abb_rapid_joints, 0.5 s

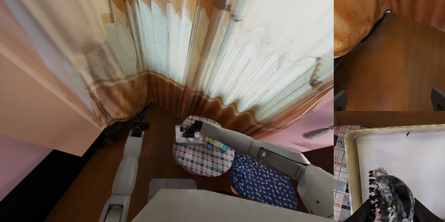R joints -41 -39 79 77 -8 -25 44, 521 -114 113, 1 35 -93, 100 -4 -1, 43. L joints -6 10 -1 -96 -1 41 1, 588 289 218, 76 7 -65, -5 -99 -17, 89. Torso joints -275. Base. Camera 162 60 966, 60 1 -80, 1 -100 0
T_ROB_R: MoveAbsJ [-40.7,-38.9,78.7,76.7,-8.5,-24.9,44.0], vmax, fine, tool0;
T_ROB_R: g_MoveTo 43.3;
T_ROB_L: MoveAbsJ [-6.2,9.7,-0.8,-96.3,-0.9,41.0,1.1], vmax, fine, tool0;
T_ROB_L: g_MoveTo 89.2;
Set_torso [-275.0];
Set_base [0.0,0.0,0.0];

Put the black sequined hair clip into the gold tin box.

T_ROB_R: MoveAbsJ [-40.2,-32.3,78.2,67.3,-6.1,-21.4,44.1], vmax, fine, tool0;
T_ROB_R: g_MoveTo 0.0;
T_ROB_L: g_MoveTo 89.8;
